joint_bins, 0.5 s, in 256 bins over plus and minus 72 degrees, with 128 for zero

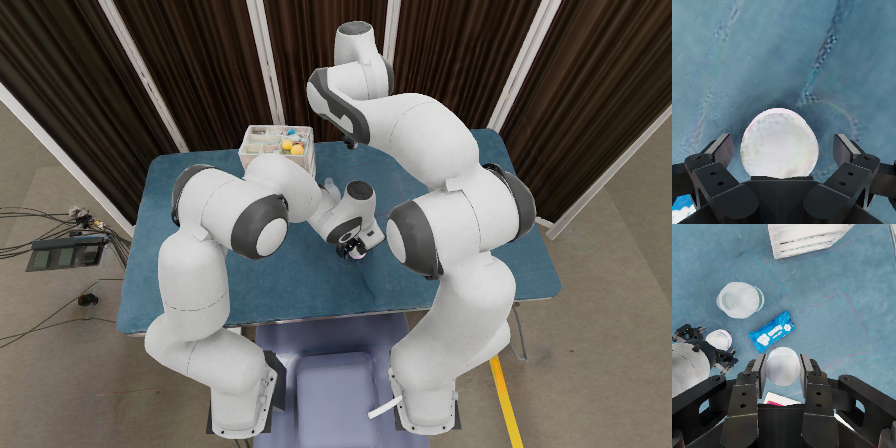R joints 24 7 -7 -102 1 109 -102, 573 -74 335, 0 0 -100, 96 -28 0, 28. L joints -23 24 -17 -134 16 155 48, 383 -85 21, -1 0 -100, -56 83 1, 85. Camera -164 -34 1118, 51 1 -86, -2 -100 -2

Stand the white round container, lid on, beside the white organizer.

128 128 128 128 128 128 128 0 128 128 128 128 128 128 128 135
